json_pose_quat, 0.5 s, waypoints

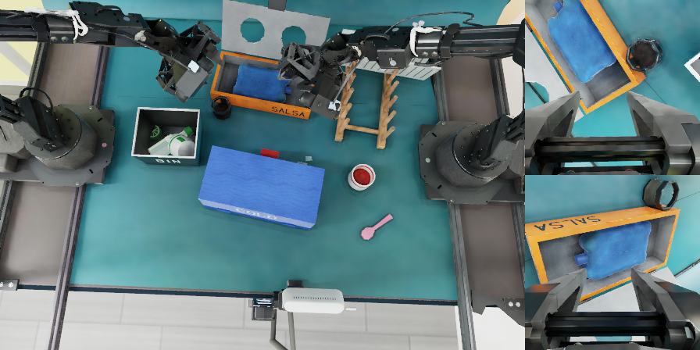R 146 -49 106, 10 52 -85, 12 84 53, 48. L 148 130 127, 13 -50 -86, -62 64 -46, 49. Camera -277 6 836, 27 0 -96, 4 -100 1
{"right": {"position": [0.146, -0.049, 0.106], "rotation": [0.030, 0.072, 0.958, 0.275], "gripper": 0.048}, "left": {"position": [0.148, 0.130, 0.127], "rotation": [0.026, 0.333, -0.905, 0.265], "gripper": 0.049}}

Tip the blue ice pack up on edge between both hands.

{"right": {"position": [0.143, -0.053, 0.089], "rotation": [0.022, 0.076, 0.963, 0.257]}, "left": {"position": [0.164, 0.104, 0.113], "rotation": [0.029, 0.045, -0.962, 0.269], "gripper": 0.048}}
